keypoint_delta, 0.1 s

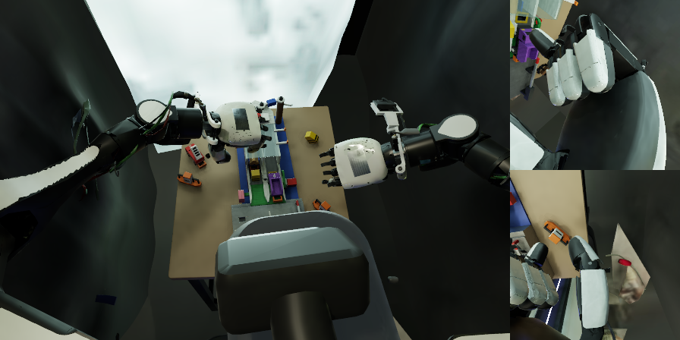R 212 639 353, 1 97 -25, 100 1 9, 28, tips 43 100 66, 46 46 72, 22 75 5, 35 74 -9, 46 75 -28. L -30 636 420, 19 91 -37, 95 -9 29, 41, tips 38 -107 74, 39 -40 76, 22 -73 14, 35 -74 -2, 50 -73 -16. Camera 765, 1 86 51, 100 -1 0

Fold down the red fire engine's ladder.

R500500500495500500504500500t500500500i500501500 L463501516510498507502499494t500500500i500500500
